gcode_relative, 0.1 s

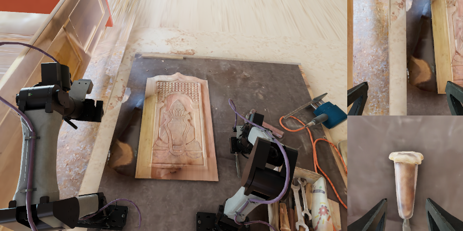R 312 -316 29, 20 0 -98, 4 -100 0, 45. L 276 274 307, 47 0 -88, 0 -100 0, 90. Camera -90 -30 874, 55 2 -83, 7 -100 3

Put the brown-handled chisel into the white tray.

T1 G91 G1 X0.7 Y0.3 Z-3.2 A0.0 B0.0 C0.0 S46.1
